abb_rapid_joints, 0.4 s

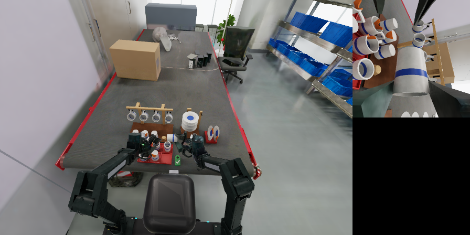R joints 23 107 56 39 -23 98, 449 18 198, 65 72 -25, 35 0 94, 51. L joints -9 88 49 2 31 -57, 403 126 191, 62 -59 -52, -26 47 -84, 69. Camera -72 11 930, 69 1 -72, 6 -100 3
T_ROB_R: MoveAbsJ [22.7,107.4,55.8,38.7,-22.9,97.9], vmax, fine, tool0;
T_ROB_R: g_MoveTo 50.9;
T_ROB_L: MoveAbsJ [-8.7,88.4,49.2,2.1,30.6,-57.1], vmax, fine, tool0;
T_ROB_L: g_MoveTo 68.9;

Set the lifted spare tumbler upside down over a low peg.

T_ROB_R: g_MoveTo 34.2;
T_ROB_L: MoveAbsJ [-6.2,90.2,43.5,20.4,40.7,-77.0], vmax, fine, tool0;
T_ROB_L: g_MoveTo 69.7;
